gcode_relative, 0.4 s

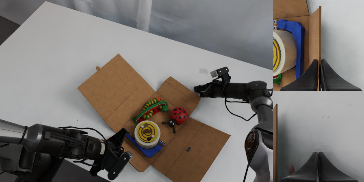R 509 -113 21, 12 77 -63, 76 -48 -43, 0. L 131 49 72, 25 -38 -89, -89 27 -37, 3. Camera 26 -50 732, 45 20 -87, 41 -91 0

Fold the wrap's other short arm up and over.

T1 G91 G1 X-29.3 Y7.3 Z8.1 A-0.2 B0.1 C0.1 S0.0
T2 G91 G1 X0.5 Y0.0 Z0.2 A0.0 B0.0 C0.0 S0.0
